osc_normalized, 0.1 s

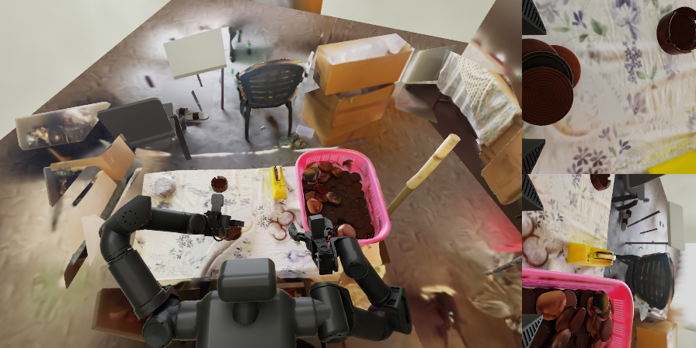R 375 -234 281, 82 11 -57, 15 -99 2, 108. L 453 94 107, 36 -14 -92, -17 -98 8, 108. Camera -130 -41 1348, 57 -2 -82, -4 -100 -1

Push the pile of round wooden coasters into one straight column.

[0.000, 0.000, 0.000, 0.000, 0.000, 0.000, -1.00, -0.026, -0.029, -0.015, 0.031, 0.020, 0.008, -1.00]
